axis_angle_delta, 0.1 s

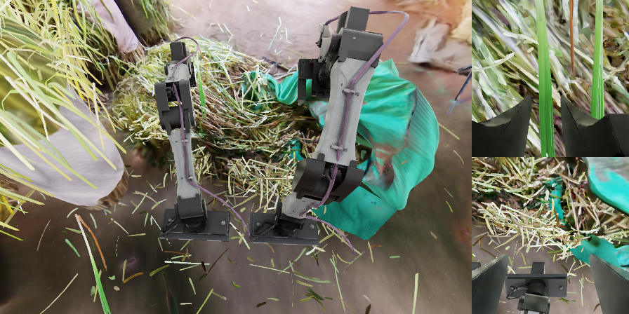R 279 -195 434, 47 0 -88, 0 -100 0, 87. L 595 256 150, 64 12 -76, 19 -98 0, 31. Camera -193 10 959, 48 2 -88, 4 -100 0

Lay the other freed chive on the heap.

right rotation: 0.41 0.79 0.46 0.1
left position: -0.6 0.0 1.2; rotation: 0.02 -0.08 -1.00 0.5; gripper: 3.3
